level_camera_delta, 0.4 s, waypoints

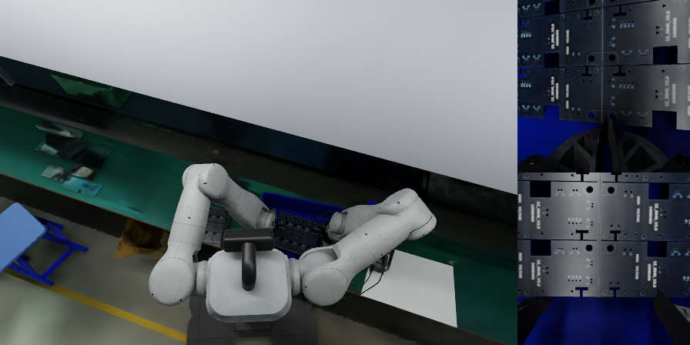R 286 1269 353, -18 98 5, 29 0 96, 82. L 87 1268 411, 27 94 20, -27 27 -92, 5. Camera 1321, 1 88 48, 100 -1 0

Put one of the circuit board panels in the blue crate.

R487508507501496505500 L512509494500498497499
